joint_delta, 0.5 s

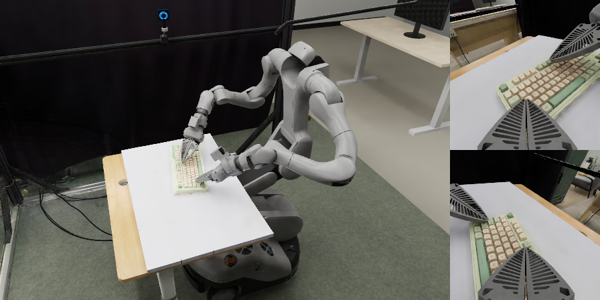R joints -91 -31 -4 -132 -6 -53 50, 521 -95 84, 56 56 -61, 78 -60 16, 0. L joints 84 59 23 -137 -50 46 5, 491 56 68, 60 -52 -60, -71 -70 -11, 0. Camera 790 1256 1074, -28 -78 -56, -94 34 0

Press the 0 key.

R451486556525516569517500 L519509504506514475497500
